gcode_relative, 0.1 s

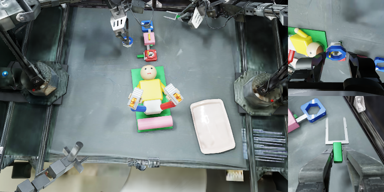R 329 -122 84, 27 71 -65, 92 -38 -3, 13. L 182 110 116, -33 -37 -87, 92 9 -39, 43. Camera -292 25 909, 28 0 -96, 5 -100 1

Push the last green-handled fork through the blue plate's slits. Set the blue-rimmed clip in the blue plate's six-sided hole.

T1 G91 G1 X-0.2 Y3.4 Z-2.6 A0.5 B-0.5 C2.4 S0.0
T2 G91 G1 X10.9 Y-6.8 Z-1.2 A-1.0 B-1.7 C-1.9 S0.0
